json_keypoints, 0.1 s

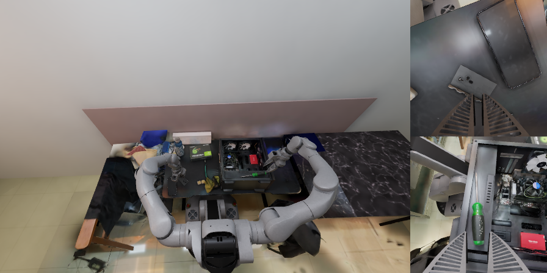R 456 -411 292, -3 35 -94, 100 8 0, 38. L 525 260 54, 12 -3 -99, 30 95 1, 14. Camera -103 38 1414, 62 0 -78, -3 -100 -2
{"right": {"points": [459.8, -452.9, 404.5, 427.1, -412.9, 292.3, 485.1, -408.1, 292.2]}, "left": {"points": [511.3, 263.8, 172.9, 530.4, 276.1, 53.9, 520.3, 244.1, 53.7]}}

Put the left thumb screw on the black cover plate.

{"right": {"points": [459.9, -453.0, 404.6, 426.3, -413.2, 292.4, 486.2, -408.3, 292.3]}, "left": {"points": [527.1, 274.7, 170.5, 544.9, 293.8, 51.7, 542.8, 254.0, 51.7]}}
